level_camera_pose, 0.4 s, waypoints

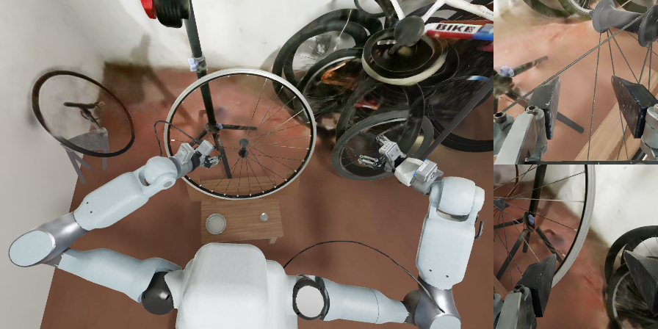R 365 648 385, -53 36 76, 65 -40 65, 62. L -113 824 436, 51 63 59, 70 9 -71, 45. Camera 1130, 0 91 42, 100 0 0
R591662346447536576565460565062 L472706359551563559570509429045

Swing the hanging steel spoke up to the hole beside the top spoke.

R583660352446538575559454567062 L470694367550562560571509430045
